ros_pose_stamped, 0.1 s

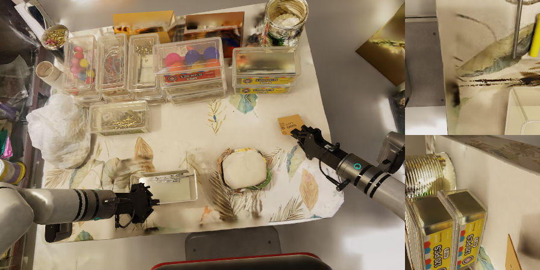R 328 -198 54, 71 53 -46, -51 -6 -86, 1. L 194 166 69, 1 -45 -89, 100 0 1, 2. Camera 156 -19 715, 28 8 -96, -9 -99 -11
right_pose: {position: {x: 0.3278, y: -0.1983, z: 0.0537}, orientation: {x: -0.709, y: 0.478, z: -0.174, w: 0.489}}
right_gripper: {position: 0.0012}
left_pose: {position: {x: 0.1938, y: 0.1661, z: 0.0693}, orientation: {x: 0.691, y: 0.686, z: -0.159, w: 0.166}}
left_gripper: {position: 0.0018}

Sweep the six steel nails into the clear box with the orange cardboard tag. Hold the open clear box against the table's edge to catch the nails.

right_pose: {position: {x: 0.3277, y: -0.1967, z: 0.0473}, orientation: {x: -0.709, y: 0.476, z: -0.175, w: 0.491}}
right_gripper: {position: 0.0000}
left_pose: {position: {x: 0.1893, y: 0.1648, z: 0.0615}, orientation: {x: 0.694, y: 0.683, z: -0.163, w: 0.161}}
left_gripper: {position: 0.0000}
